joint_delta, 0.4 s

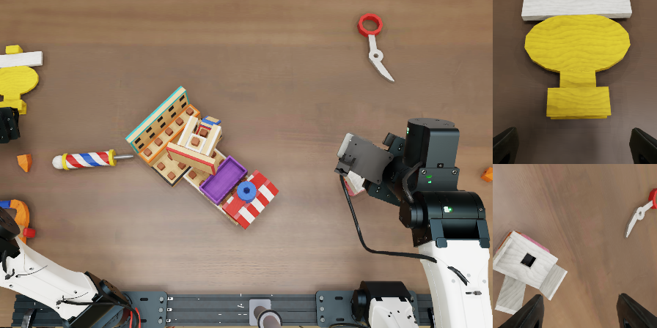R joints 0 56 54 -53 -1 -69, 259 -248 201, 57 -1 -82, 76 -36 54, 51. L joints 43 114 68 -5 25 30, 402 528 62, 70 9 -71, 9 -100 -3, 74. Camera 32 -2 896, 29 -1 -96, 0 -100 1

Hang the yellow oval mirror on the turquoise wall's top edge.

R500500500500500500501 L489522510517494479501
